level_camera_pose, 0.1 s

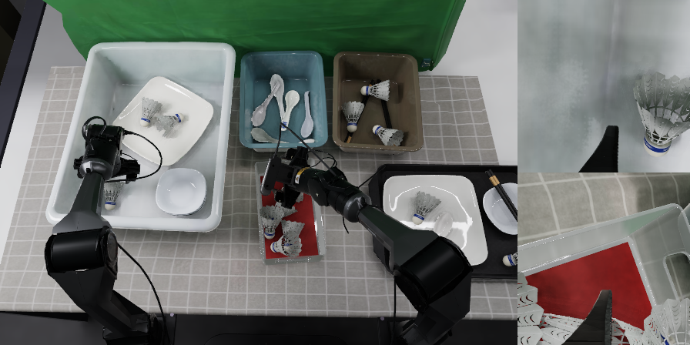R 16 925 381, -40 80 45, 28 -36 89, 77. L -412 919 379, -33 95 1, 94 33 3, 78. Camera 1016, -4 92 39, 100 4 0
R504731345460580545528464589077 L397730345467595501594533503078

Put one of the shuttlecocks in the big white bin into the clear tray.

R508725346459578548531463587079 L395737347468595496595532503078
